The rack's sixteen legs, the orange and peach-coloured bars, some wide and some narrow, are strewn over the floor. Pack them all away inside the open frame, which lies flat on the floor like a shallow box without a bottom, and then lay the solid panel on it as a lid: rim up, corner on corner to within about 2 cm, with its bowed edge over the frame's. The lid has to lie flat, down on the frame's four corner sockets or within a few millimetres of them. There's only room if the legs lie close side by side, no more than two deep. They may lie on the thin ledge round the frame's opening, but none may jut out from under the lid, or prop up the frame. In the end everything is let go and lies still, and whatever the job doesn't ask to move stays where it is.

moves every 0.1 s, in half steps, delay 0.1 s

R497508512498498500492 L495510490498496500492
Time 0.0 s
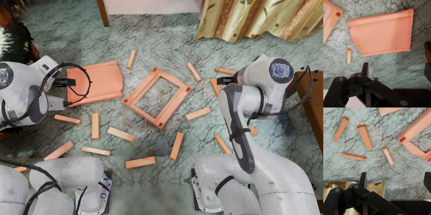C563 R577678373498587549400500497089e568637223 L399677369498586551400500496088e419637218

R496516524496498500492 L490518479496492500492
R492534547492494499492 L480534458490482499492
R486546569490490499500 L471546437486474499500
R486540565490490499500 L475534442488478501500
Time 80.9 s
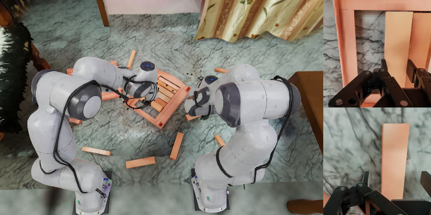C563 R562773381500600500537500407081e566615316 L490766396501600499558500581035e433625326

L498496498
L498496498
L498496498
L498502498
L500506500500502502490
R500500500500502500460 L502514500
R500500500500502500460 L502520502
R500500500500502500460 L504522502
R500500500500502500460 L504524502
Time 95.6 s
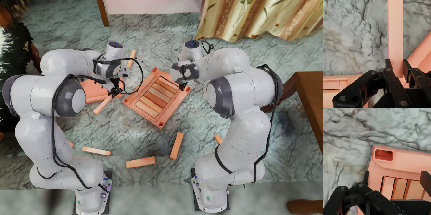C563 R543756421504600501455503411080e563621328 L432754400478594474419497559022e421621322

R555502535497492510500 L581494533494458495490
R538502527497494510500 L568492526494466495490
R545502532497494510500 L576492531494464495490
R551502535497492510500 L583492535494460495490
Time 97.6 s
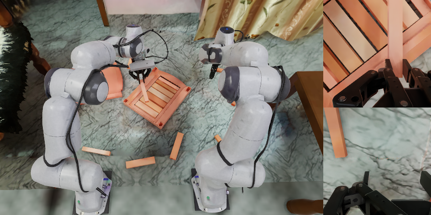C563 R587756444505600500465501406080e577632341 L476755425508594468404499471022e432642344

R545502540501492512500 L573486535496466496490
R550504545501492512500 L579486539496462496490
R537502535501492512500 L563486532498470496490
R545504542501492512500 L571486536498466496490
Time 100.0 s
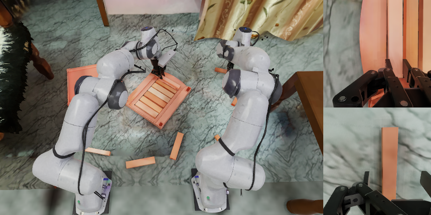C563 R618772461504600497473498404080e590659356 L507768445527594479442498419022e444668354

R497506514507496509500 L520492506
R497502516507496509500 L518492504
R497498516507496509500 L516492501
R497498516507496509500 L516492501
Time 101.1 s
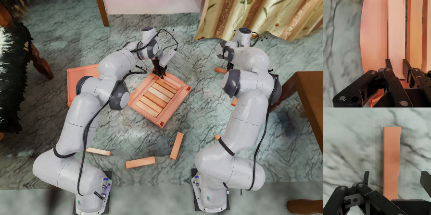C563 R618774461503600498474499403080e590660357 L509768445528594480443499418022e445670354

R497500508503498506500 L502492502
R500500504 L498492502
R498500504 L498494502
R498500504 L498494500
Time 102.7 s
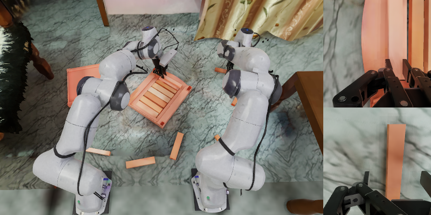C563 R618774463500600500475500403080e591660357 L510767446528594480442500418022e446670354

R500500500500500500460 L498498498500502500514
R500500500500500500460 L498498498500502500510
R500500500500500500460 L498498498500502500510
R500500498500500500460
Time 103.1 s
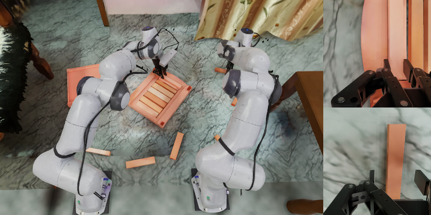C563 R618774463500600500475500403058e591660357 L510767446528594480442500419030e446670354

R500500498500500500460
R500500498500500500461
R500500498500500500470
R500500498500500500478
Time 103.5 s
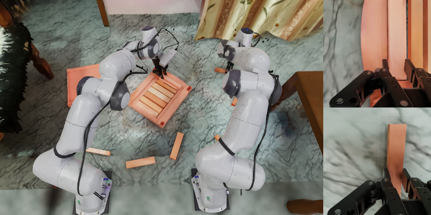C563 R618774463500600500475500403023e591660357 L510767445528594480441500419032e446670354

R500500498500500500478
R500500498500500500478
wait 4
R498486498 L498484500
R498470498 L498470500
R494440497 L490452503502508502500
R488410495 L481438508504516504500
R467398485498502502490 L469444513505524506540
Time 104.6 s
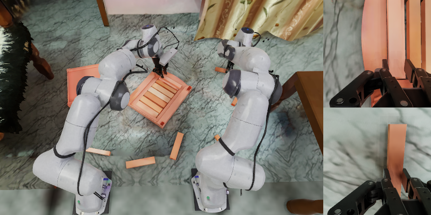C563 R618773463500600500475501403023e591660357 L510765446528594479441500420032e446669354

R444396471496504502490 L462458517507528511540
R431408460496508502490 L458476520509528511540
R414430448494510501490 L458490522509530511535
R405446440492514499490 L458500524509530511522
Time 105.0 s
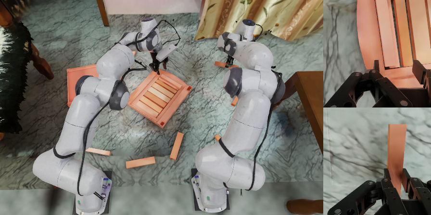C563 R613759465500600503475503403023e588652354 L506756447523595478430501429063e445668354

R401458435492514499490 L458506526509530511510
R399468435494516499490 L457510532511530511500
R401474437496516500490 L457512534511530509500
R405478440498516498490 L457512534511530509500
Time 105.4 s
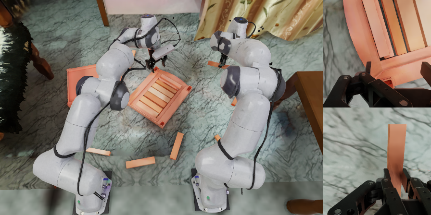C563 R599754460499600501471500404023e583644350 L500754449517596478419500441080e445670354

R407480440498516498490 L455512536511530509500
R405482441498516498490 L451512536513530509500
R407482442498516498490 L451512536513528509500e493520507
R407484444500516498490 L449512536513530507500
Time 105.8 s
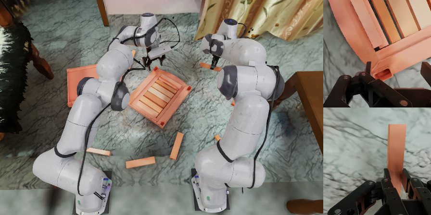C563 R585754455499600500467500406023e578639347 L495754452511597480411501454080e445673355

R407484444500518498490 L449510538513530507500
R409484444500518498490 L450508540514530505500
R409482442498516498490 L448508542514530505500
R409482442500516498490 L446506541514530503500
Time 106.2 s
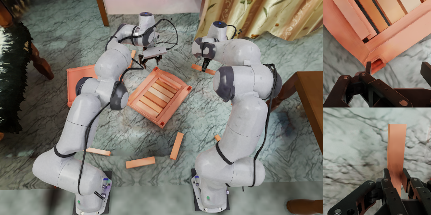C563 R571754451499600500462500408023e573635344 L488755455506598483405500469080e443673356

R411482444500516498490 L446506541514528503500
R411482444500516498490 L442506543514530503500
R409482444500516498490 L438508541514530505500
R412482446500516498490 L438508539514530505500
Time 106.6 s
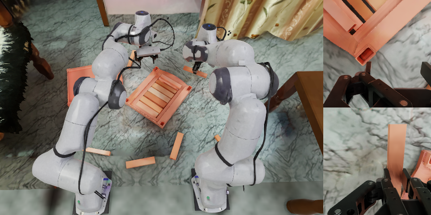C563 R557754446499600500457500410023e568632342 L481755460503599487401501483080e441673356

R412484446500516498490 L432508540514530503500
R412484446500516498490 L426508542514530503500
R414486448500516498490 L422506541514530503500
R412488448500516498490 L418506541512528503500
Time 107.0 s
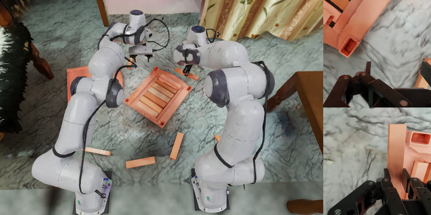C563 R543754441499600500452499412023e564630340 L472756466502600492400502498080e438673357

R412490448500516496490 L416508541512526503500
R416490449500516496490 L420510539510524503500
R416496449500516496490 L422526541510522503500
R422502451500514496490 L428540540508518503500
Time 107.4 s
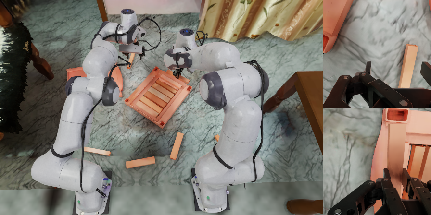C563 R529755436498600499448499415023e559630338 L459756472501600496401501511080e433673358

R440502457502512496490 L444546539508514503500
R461514466502510496490 L463558535508508501500
R480522476502510496490 L477560532508506501500
R494528481500508496490 L485558529508504501500
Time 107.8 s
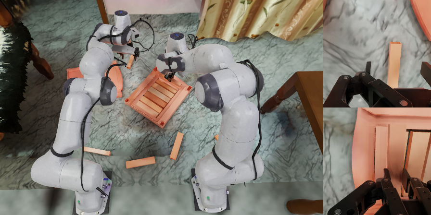C563 R519757432498600499445498417023e556630338 L451761475501600496402501518080e430676360

R499526488500506496490 L490546525508502503500
R501528494500506496490 L492538525508502503500
R502526496503506494490 L494532524508500503500
R502524498503506494490 L494528522508500503500
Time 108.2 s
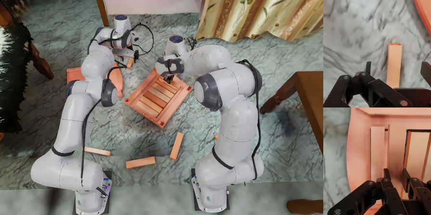C563 R518760431498600499444498417023e555631339 L450767475501600496402501519080e430681360

R504522498503504494490 L494528520508500503500
R506518499503504494490 L494526518506500503500
R508518501503504494490 L494526518506500503500
R508518501503504494490 L494526518506500503500
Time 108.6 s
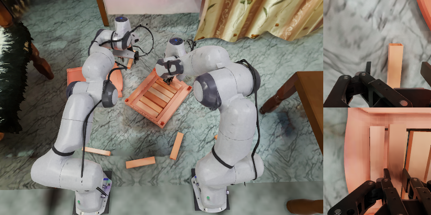C563 R518764431497600499443498418023e555632340 L450770476501600497402501519080e430684361

R508512501503504494490 L495522516506500503500
R508508501501504492490 L495518516506502503500
R508504501501504492490 L497512516506502503500
R508500501503504492490 L496508518506502503500
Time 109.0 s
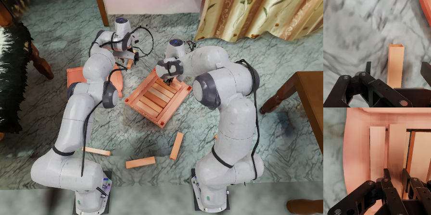C563 R518765431497600499443498418023e555633341 L450772476501600497402501519080e430686361

R508500501503502492490 L497508516506500503500
R508500501503502492490 L497510514506500503500e500510500
R508500501503502492490 L497510512
R508500501503502492490 L497510512
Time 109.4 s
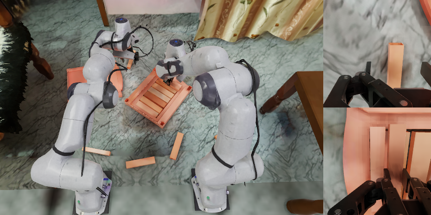C563 R518765431497600499443498418023e555633341 L450772477501600497402501519080e430686361

R508500501503502492490 L497510512
R506500501503502494490 L497510512
L497510512
L497510512
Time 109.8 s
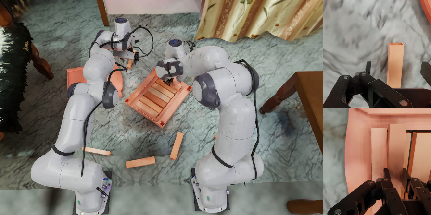C563 R518766431499600500442499418023e554633341 L450772477501600498402501519080e430686361

L497508510
R504500500 L499504506
L500502504
L502500504
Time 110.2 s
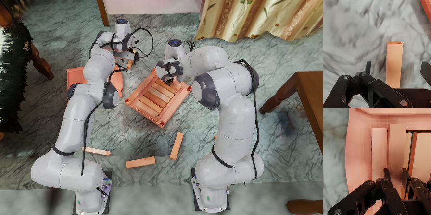C563 R519766431499600500442500418023e554633341 L449773478500600499402500519080e430687361

hold
hold
R500500498500500500514 L502498502502500500460
R500500498500500500510 L502500502502500500460
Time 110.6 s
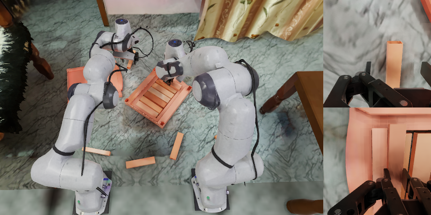C563 R519766431500600500442500418023e554633341 L449773478500600499402500519080e430687361

R500500498500500500510 L502500500500498500460e500500500
R500500498500500500505 L502500498500498500460
L502500498498498500460
L502500498498498500461
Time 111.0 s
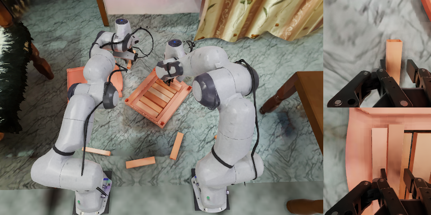C563 R519766431500600500442500418033e554633341 L449773478500600500402500520039e430687361

L502500496498498500472e500500500
L500500496498498500477e500496500
L501500494498498500477
L501500494498498500477
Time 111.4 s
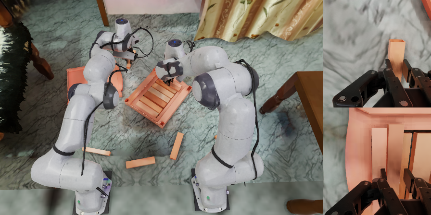C563 R518766431500600500442500418033e554632341 L449773479500600500402500519022e430688361

L501500494
L501500494
L501500494
L501500494
R502484500 L501486494
R502468500 L501472494
R516452481498504498500 L503442494
R529436462496506496500 L503412494
R548442436495508494540 L514400481498492500490
R560450415493510493540 L525402468496486500490
R567462401491510493540 L536414453496482500490
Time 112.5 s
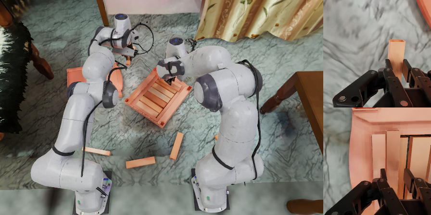C563 R521760429501600501440501420039e555629337 L450764480500600502402500518022e430683360

R551472418492508495536 L528442452494486499490
R551478418492508495524 L537458445494482499490
R553482418492508495512 L541470441496476500490
R560484413493510493500 L552476436498472498490
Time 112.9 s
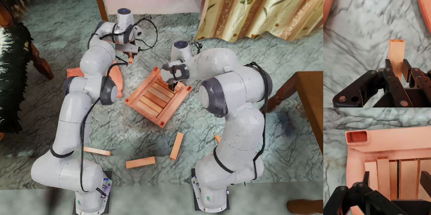C563 R529758418504600498437501423080e557623329 L456755475499600500401499511022e432671358

R548484432494508495500 L541480447498478498490
R550482430494508495500 L543480442498476498490
R553482426494508495500 L543480440498474498490
R559482419495510494500 L552480434500470498490
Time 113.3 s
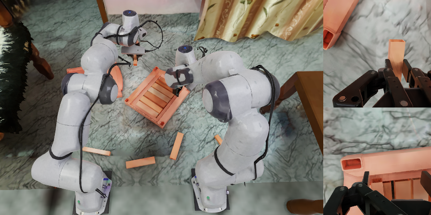C563 R536758409507600494433500425081e559619324 L463754469499600500400499500022e434663355

R546482434496508496500 L539482445500476498490
R548482432496508496500 L543484442500476498490
R550482428496508496500 L545484440500474498490
R559484419495508494500 L552486434500470498490
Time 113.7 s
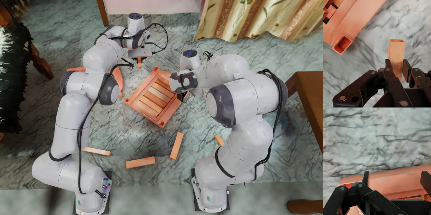C563 R543758399509599491430500429081e561616318 L471753463499600500401499488022e437656352

R548484436496506496500 L541488445500478498490
R550482434496506496500 L543486444500476498490
R550480430496508496500 L545486442500474498490
R559482421497510494500 L552486436500470498490
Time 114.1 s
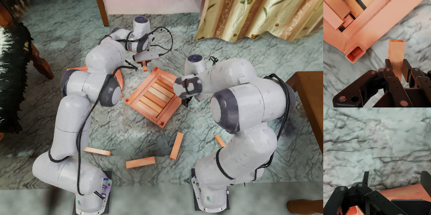C563 R550758390511599488427500431081e562614312 L478753456499600500403499477022e440652348

R546482438496508496500 L541486447500476498490
R548480434496508496500 L545486446500476498490
R550480430496508496500 L547486444500474496490
R559480421495508494500 L554486438500470496490
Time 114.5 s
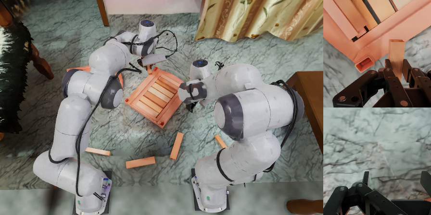C563 R557758381512598485424500435081e564612307 L485753450498600500406498465022e443648345

R548480436496506496500 L541486449500478496490
R550480432496508496500 L543486446500476498490
R552478428494508495500 L545486444500474498490
R561480419493510493500 L554486438500470498490
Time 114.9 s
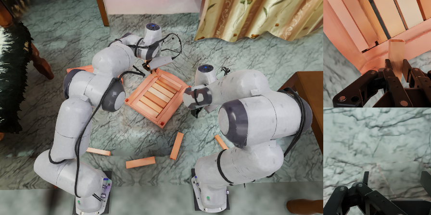C563 R563758372513598483422500438081e566611301 L492753444499600499411499455022e446646342

R548480436494506495500 L543486450500478496490
R548480434496508496500 L545488448500476496490
R550480430496508496500 L545488446500474496490
R559482419495510494500 L552488438500470498490
